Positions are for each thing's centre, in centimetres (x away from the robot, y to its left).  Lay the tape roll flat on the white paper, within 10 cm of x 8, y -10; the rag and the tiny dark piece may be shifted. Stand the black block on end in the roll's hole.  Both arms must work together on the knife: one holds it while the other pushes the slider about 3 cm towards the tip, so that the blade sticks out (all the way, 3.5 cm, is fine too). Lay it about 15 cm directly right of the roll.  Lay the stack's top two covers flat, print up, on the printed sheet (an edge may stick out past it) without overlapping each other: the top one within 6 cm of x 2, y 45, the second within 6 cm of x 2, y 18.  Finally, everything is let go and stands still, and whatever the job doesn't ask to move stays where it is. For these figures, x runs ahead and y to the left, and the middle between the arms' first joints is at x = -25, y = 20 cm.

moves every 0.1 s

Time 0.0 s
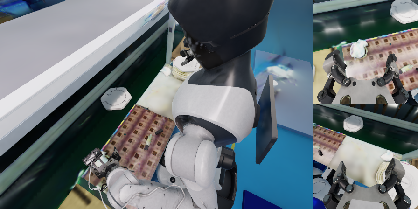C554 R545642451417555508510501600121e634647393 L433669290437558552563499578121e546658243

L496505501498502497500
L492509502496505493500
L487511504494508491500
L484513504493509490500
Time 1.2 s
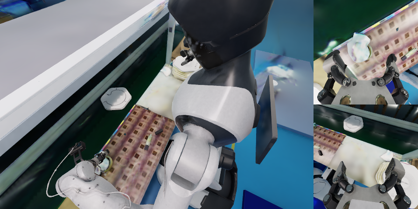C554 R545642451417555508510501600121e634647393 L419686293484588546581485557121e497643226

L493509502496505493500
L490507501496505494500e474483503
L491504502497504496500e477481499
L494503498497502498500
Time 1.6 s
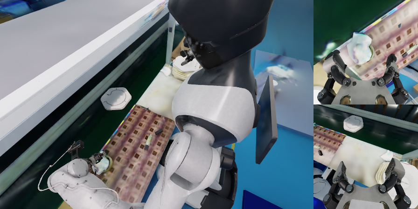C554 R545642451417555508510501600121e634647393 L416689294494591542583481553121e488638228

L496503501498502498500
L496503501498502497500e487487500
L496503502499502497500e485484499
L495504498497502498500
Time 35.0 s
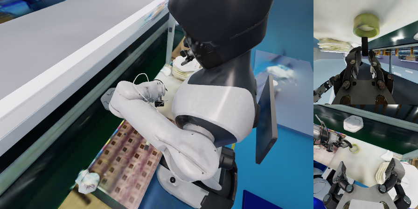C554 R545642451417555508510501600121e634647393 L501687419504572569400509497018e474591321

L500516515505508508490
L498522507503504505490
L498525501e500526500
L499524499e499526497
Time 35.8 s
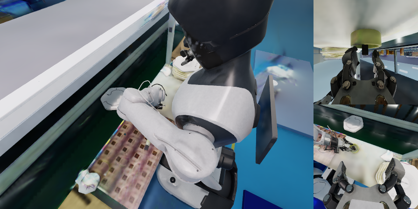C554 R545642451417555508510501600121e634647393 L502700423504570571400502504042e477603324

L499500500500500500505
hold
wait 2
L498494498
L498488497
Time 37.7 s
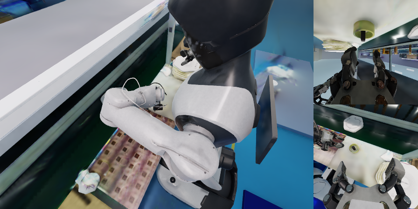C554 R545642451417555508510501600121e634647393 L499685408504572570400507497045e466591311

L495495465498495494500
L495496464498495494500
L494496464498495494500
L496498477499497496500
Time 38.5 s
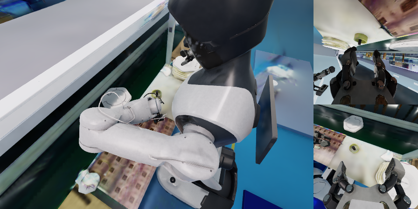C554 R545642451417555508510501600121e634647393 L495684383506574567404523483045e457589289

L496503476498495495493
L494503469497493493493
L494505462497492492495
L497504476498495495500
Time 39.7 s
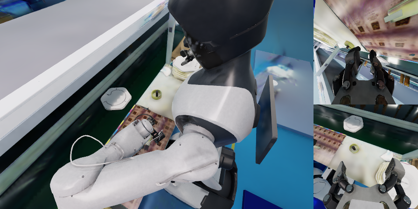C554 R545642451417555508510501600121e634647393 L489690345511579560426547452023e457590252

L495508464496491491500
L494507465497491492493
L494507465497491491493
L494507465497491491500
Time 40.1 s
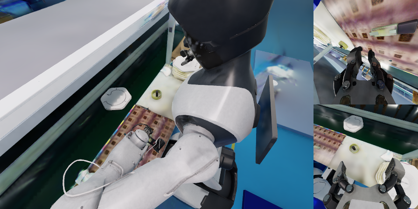C554 R545642451417555508510501600121e634647393 L487692331515580558439553441015e463590237

L493507465497491492494
L493507464496491491495
L492507465496491491500
L492506469497492493500e526506469
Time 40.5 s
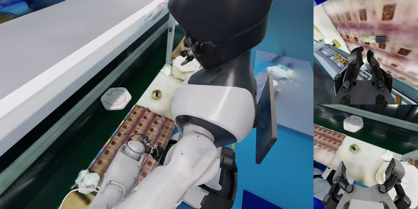C554 R545642451417555508510501600121e634647393 L486695319518581556453557433010e470590226

L493505474498493494500e524507474
L495504479498494495500
L496504482498495496500
L496503486499496497500
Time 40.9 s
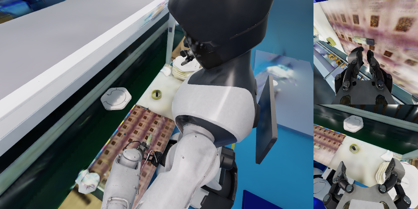C554 R545642451417555508510501600121e634647393 L484696309520581554463558427010e478592217

L497502490500497498500
L498502492499498498491
L498502493499498498491
L498501494
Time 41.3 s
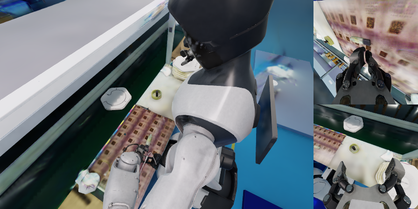C554 R545642451417555508510501600121e634647393 L483697306521581554467558426000e482593215

L499501494500498498500
L499501494
L498502493499498499500
L498501495
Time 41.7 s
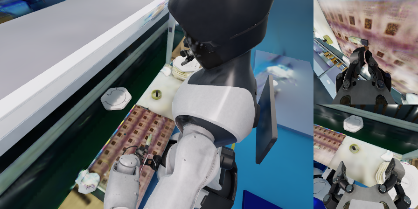C554 R545642451417555508510501600121e634647393 L483697303521581554470558425000e484594213

L499501498
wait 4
R499501500e500500500
R496504499499499500500e498502501
R492507497497499501500e496504501
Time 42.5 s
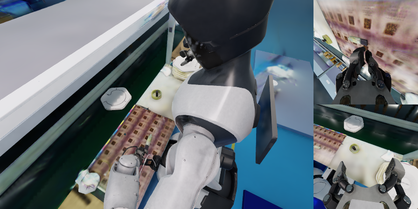C554 R544643451417555507509502600121e633647394 L483698303521581554470558424000e484594213

R488511495496498501500e494506501
R484515493495497501500e492508502
R480518490495497501500e489510502
R476520487494496501500e487512502
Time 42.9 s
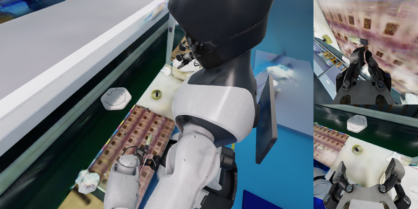C554 R537649448416554500505509599121e630650395 L483698303521581554470558424000e484594213

R471521483493495501500e485513504
R467523479492494501500e483513505
R464523475492492501500e481514505
R461524470492491501500e479514505
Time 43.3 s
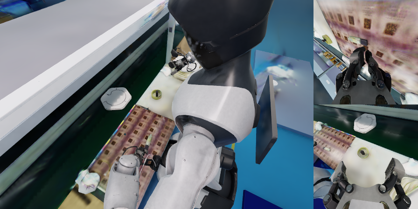C554 R526657441416553488497518598121e624655396 L483698303521581554470558424000e484594213

R459524465493490500500e478514505
R457522459493489500500e476514505
R456520455494488500500e474514506
R456519450495487500500e473513506
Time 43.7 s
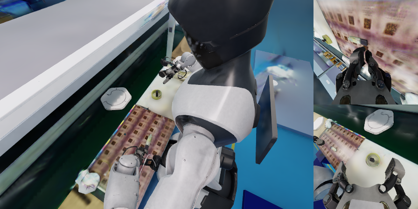C554 R507668423421552469481527594121e613661399 L483698303521581554470558424000e484594213

R457517445496486499500e473511506
R460515441498485499500e471510507
R463513438500484499500e471509507
R467513435500484499500e470508507
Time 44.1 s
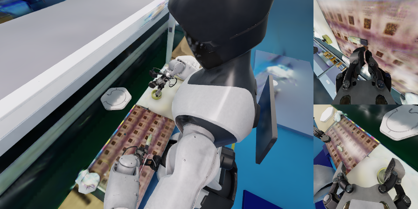C554 R494674403429553454465530589121e604665401 L483698303521581554470558424000e484594213

R471512434502483499500e470506507
R477512434504483498500e469505507
R482511434505483499500e470503508
R487511436506483499500e471502507
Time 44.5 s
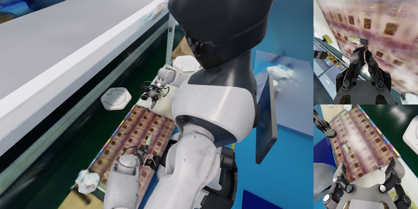C554 R484681374444559441444526579121e591667405 L483698303521581554470558424000e484594213

R492513440507483499500e471501507
R497513444509483500500e472499507
R501515448510484500500e474498507
R505515453510485500500e476497506
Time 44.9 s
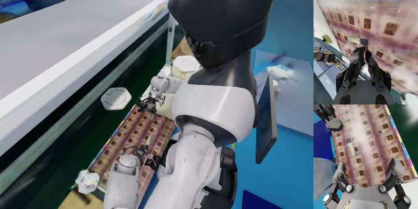C554 R483687353459567438427517567121e580666407 L483698303521581554470558424000e484594213

R507517458510486501500e478497506
R509517464510486501500e479496506
R511517469510487501500e481496505
R510517475510489501500e483496505
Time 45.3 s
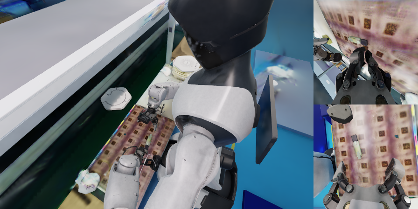C554 R487694339469576442416507554121e572665409 L483698303521581554470558424000e484594213

R510516480508490501500e485496504
R509514484507491502500e487496504
R508512488507493502500e489496504
R507510491506495501500e491497503
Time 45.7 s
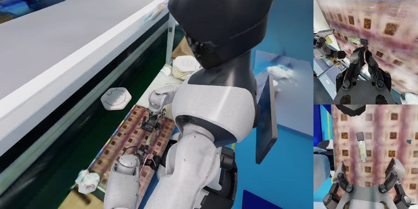C554 R490699334474580446411501546121e568664411 L483698303521581554470558424000e484594213

R505508495504496500500e493498502
R503505497502497500500e496499501
R501502499e498499500
hold
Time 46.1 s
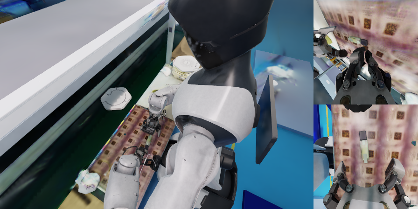C554 R492701332476582448409500542121e566663411 L483698303521581554470558424000e484594213

hold
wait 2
R500502499500500500479
R501505499500500500479
R502506499500500500487
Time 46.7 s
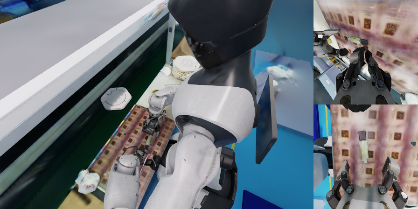C554 R492702332475582448409499542102e566663411 L483698303521581554470558424000e484594213

R502505499
R502505500500500500474e498497505
R502505500500500500474e498496506
R502506501501500500484
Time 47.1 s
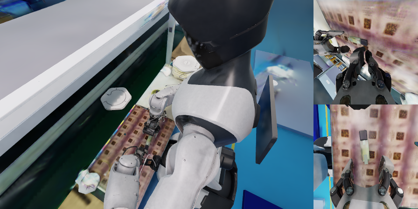C554 R492704332475582448409499542077e566662412 L483698303521581554470558424000e484594213

R501505500
R501505500
R502505500
R502504500
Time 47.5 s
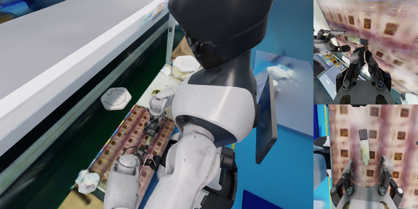C554 R492705331475582449409498542076e566662412 L483698303521581554470558424000e484594213

R502504500500500499480
R502505500500500499480
R502505499500500500487
R502505499
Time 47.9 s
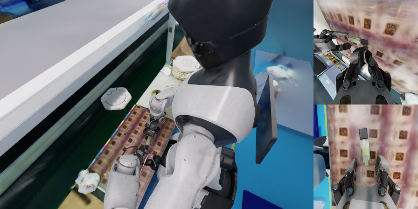C554 R493707331475582449409498542056e567663412 L483698303521581554470558424000e484594213

R502505499
R502504500500500499460
R502502500500500499460
R501501500500500499460
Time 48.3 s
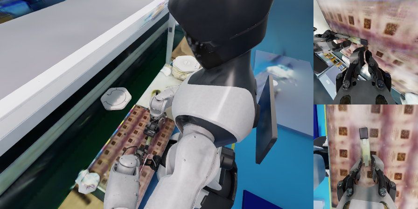C554 R493708331475582449409499542025e567663412 L483698303521581554470558424000e484594213

R501501500500500500476
R501501500500500500476
R501500500500500500476
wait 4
L501503504
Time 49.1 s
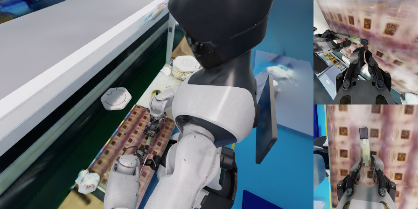C554 R493708331475582449409499542025e567663412 L482698303521581554470558424000e483593214

L502506509
L506511515
L506513518
L507512516
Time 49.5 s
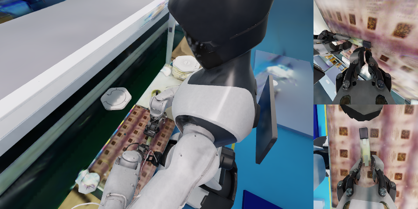C554 R493708331475582449409499542025e567663412 L484702309520581554470558424000e474593221

L505509511
L504508508
L503508507
L503507506
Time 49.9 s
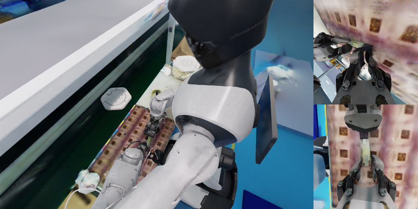C554 R493708331475582449409499542025e567663412 L485705313521582554470558424000e469594227

L502506505
L502505505
L501503503
L501503502
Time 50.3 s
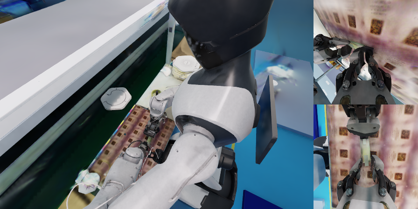C554 R493708331475582449409499542025e567663412 L486707314521582554470558424000e467595229

L500504502
L501505503
L501503502
hold
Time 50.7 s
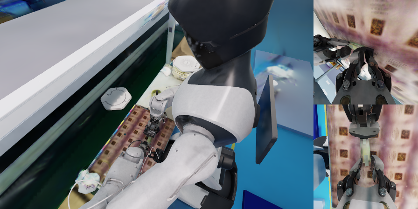C554 R493708331475582449409499542025e567663412 L486708315521581554470558424000e466596231

hold
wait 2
L501500503
L503500507
L504500509
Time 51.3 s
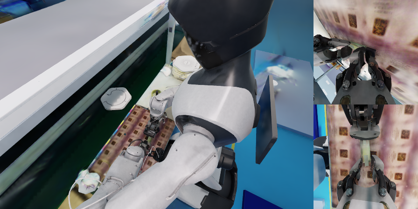C554 R493708331475582449409499542025e567663412 L486708316521581554470558424000e466596232

L504500510
L505499512
R500500498 L507499514
R500500497 L508500517
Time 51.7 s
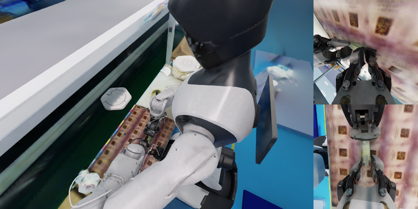C554 R493708332475582449409498542025e567663412 L486709317520583553470556423000e465597234

R501500497 L510500520
R501500496 L511500523503502498500
R501500497 L510500518
R501500497 L503500505
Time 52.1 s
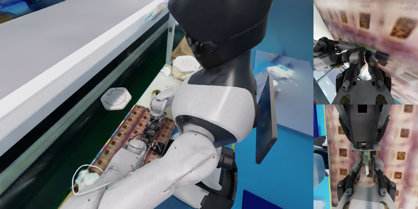C554 R493708332475582449409498542025e567663412 L489708324522581555470559425000e462599239

R501500497 L502500502
R501500498 L500493498
R501500498 L499486495
L498481494
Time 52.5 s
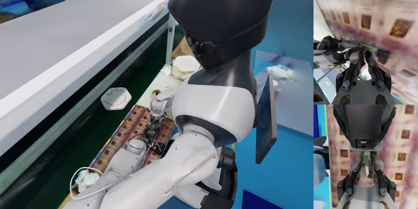C554 R493708331475582448409499542025e567663412 L489705323522581554470558425000e463597237

L497480494
L497487497
L498495500
hold
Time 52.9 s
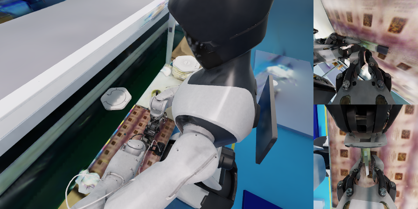C554 R493708331475582448409499542025e567663412 L488702322522581554470559425000e465595233

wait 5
L493498497499500502500
L486496494499500503500
L476494490499500505500
L469493486499501507500
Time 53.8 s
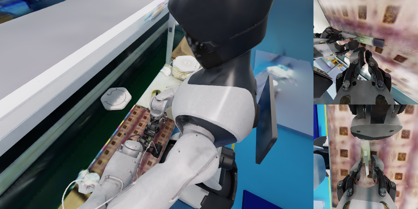C554 R493708331475582448409499542025e567663412 L482700319518583553466556424000e468592229

L468493486499500507500
L468493486499500507500
L467492486498501507500
L465492485498500507500
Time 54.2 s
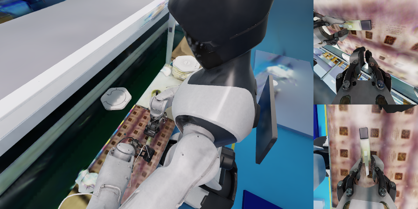C554 R493708331475582449409499542025e567663412 L471697313512585551460551424000e472590224

L465492485499500508500e513501485
L465492485499500508500
L465491486499500507500
L464490487499501507500
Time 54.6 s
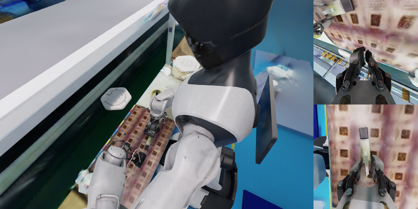C554 R493708331475582449409499542025e567663412 L456694306503587549454545423000e477590219

L464489487499501508500
L465489486499500508500
L461482488498500508500
L455475489498501510500
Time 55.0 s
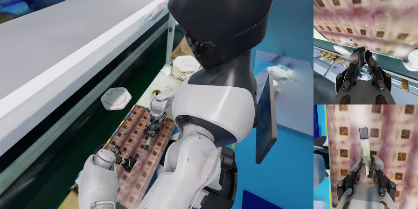C554 R493708331475582449409499542025e567663412 L442689301494588547448537423000e480589217

L454466496499501511500
L458464499499501509500
L469471502499501507500
L479480502499500505500
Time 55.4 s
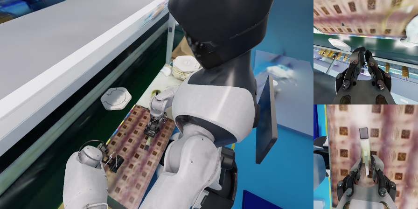C554 R493708331475582449409499542025e567663412 L428678300485588545443530423000e480588216

L491491501
L496496501
hold
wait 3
R498499500499502500490e501501499
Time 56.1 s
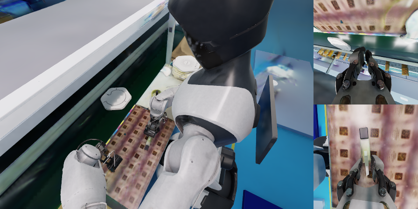C554 R493708331475582449409499542025e567663412 L426676300484588545443529423000e480587216

R494493501496505499490e504502498
R489485502492511499490e509504496
R483478504489516499490e514505495
R480473509485520499490e518506494
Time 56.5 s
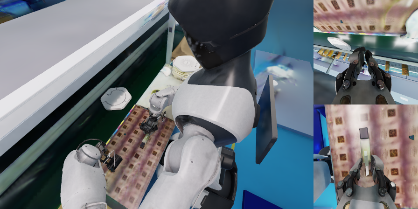C554 R488702333467576444418506557025e571664410 L426676300484588545443529423000e480587216

R476469519483525499490e523506492
R475468531483529498490e527506491
R476469542482531497490e529505490
R478471554482533497490e532504489
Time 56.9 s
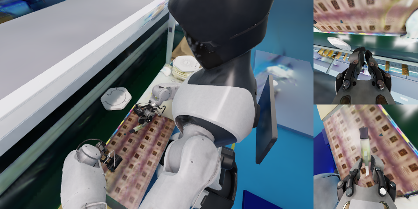C554 R478689347446564446449527582025e582666407 L426676300484588545443529423000e480587216

R483475566483535497490e534502489
R491479576484537497490e536500489
R500484583486537497490e537498489
R510488586488535497490e537496489
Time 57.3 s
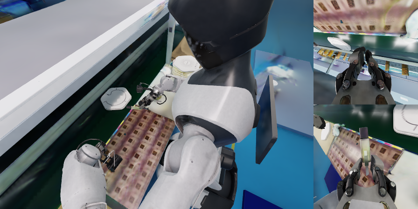C554 R474681378425557467497547588025e596666403 L426676300484588545443529423000e480587216

R519491587490534496490e536494489
R527493585492533496490e534492490
R532493579494531497490e532491491
R536494571496528497490e530490492
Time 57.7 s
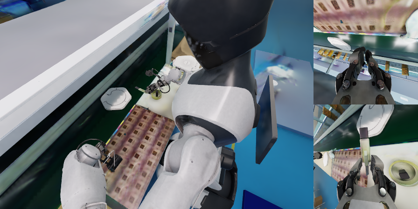C554 R483678407420559493534555576025e608664400 L426676300484588545443529423000e480587216

R537493562498524497490e526490493
R535493551499520497490e522490494
R530494540499516498490e518491495
R523495529500511499490e513493496
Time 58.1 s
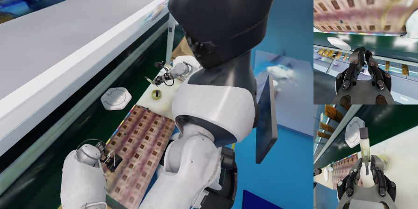C554 R497675430424563516558555560025e617660397 L426676300484588545443529423000e480587216

R514497517500507499490e508496497
R505498507500503500490e503499499
R501498501
hold
